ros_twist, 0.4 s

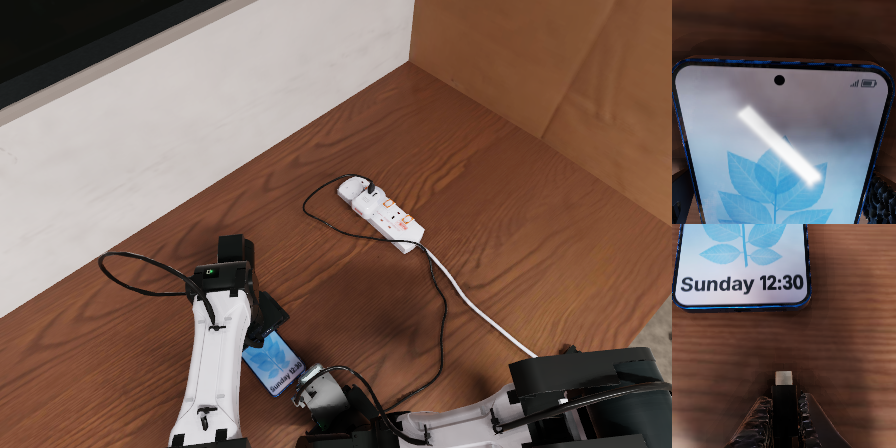R 251 -54 18, 66 -2 -75, 3 -100 5, 11. L 410 -29 14, -1 1 -100, 3 -100 -1, 76. Camera 144 -3 784, 39 -33 -86, -66 -75 -1

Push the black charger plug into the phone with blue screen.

right_twist: {linear: {x: 0.008, y: 0.011, z: -0.011}, angular: {x: 0.00, y: 0.00, z: 0.02}}
right_gripper: {position: 0.000}
left_twist: {linear: {x: 0.000, y: 0.000, z: 0.000}, angular: {x: 0.00, y: 0.00, z: 0.00}}
left_gripper: {position: 0.060}
